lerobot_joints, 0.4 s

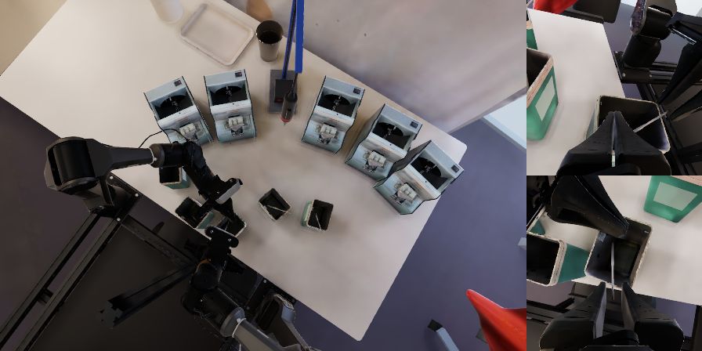R joints 93 71 -44 -24 59 95, 77 -68 147, 36 18 -92, 15 -98 -13, 15. L joints -37 101 -49 -80 60 114, 151 -54 133, -33 -80 -50, -94 22 27, 0. Camera 171 -138 989, 15 9 -98, 55 -84 1
{"right_j1.pos": 93.5, "right_j2.pos": 71.3, "right_j3.pos": -44.4, "right_j4.pos": -24.2, "right_j5.pos": 58.7, "right_j6.pos": 94.7, "right_grip.pos": 15, "left_j1.pos": -37.3, "left_j2.pos": 101.2, "left_j3.pos": -49.4, "left_j4.pos": -80.0, "left_j5.pos": 59.8, "left_j6.pos": 113.8, "left_grip.pos": 0}

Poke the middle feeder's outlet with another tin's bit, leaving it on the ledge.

{"right_j1.pos": 93.4, "right_j2.pos": 72.1, "right_j3.pos": -43.5, "right_j4.pos": -25.2, "right_j5.pos": 57.2, "right_j6.pos": 95.0, "right_grip.pos": 0, "left_j1.pos": -37.3, "left_j2.pos": 101.6, "left_j3.pos": -48.4, "left_j4.pos": -79.9, "left_j5.pos": 58.7, "left_j6.pos": 114.0, "left_grip.pos": 0}
